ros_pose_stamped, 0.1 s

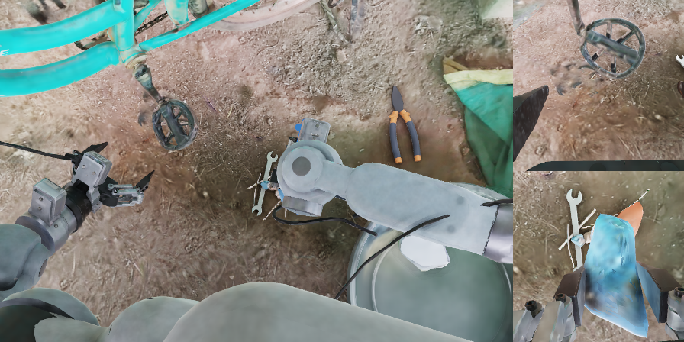R 345 50 139, 14 7 -99, 6 -100 -6, 44. L 290 345 222, 77 -20 -61, -25 -97 0, 101. Camera 100 46 1192, 23 7 -97, 29 -96 0
right_pose: {position: {x: 0.3452, y: 0.0501, z: 0.1386}, orientation: {x: -0.997, y: -0.026, z: -0.070, w: 0.033}}
right_gripper: {position: 0.0443}
left_pose: {position: {x: 0.2903, y: 0.3445, z: 0.2224}, orientation: {x: 0.890, y: -0.111, z: 0.439, w: 0.056}}
left_gripper: {position: 0.1014}

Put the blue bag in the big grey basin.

right_pose: {position: {x: 0.3304, y: 0.0249, z: 0.1586}, orientation: {x: -0.991, y: -0.110, z: -0.068, w: 0.025}}
right_gripper: {position: 0.0000}
